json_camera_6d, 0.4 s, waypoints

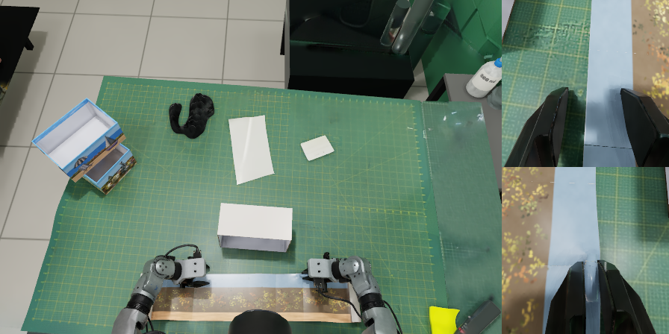R 161 319 1110, -71 31 63, 1 -89 45, 9. L -131 319 1105, 69 30 66, 3 90 -44, 40. Camera 1151, 2 -44 -90
{"right": {"position": [0.161, 0.319, 1.110], "rotation": [-0.699, -0.325, -0.637, 0.008, -0.894, 0.448], "gripper": 0.009}, "left": {"position": [-0.131, 0.319, 1.105], "rotation": [0.725, -0.326, -0.606, 0.033, 0.896, -0.443], "gripper": 0.040}}

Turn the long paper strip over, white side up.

{"right": {"position": [0.161, 0.319, 1.110], "rotation": [-0.698, -0.324, -0.638, 0.006, -0.894, 0.448], "gripper": 0.000}, "left": {"position": [-0.132, 0.318, 1.107], "rotation": [0.724, -0.328, -0.606, 0.030, 0.894, -0.448], "gripper": 0.041}}
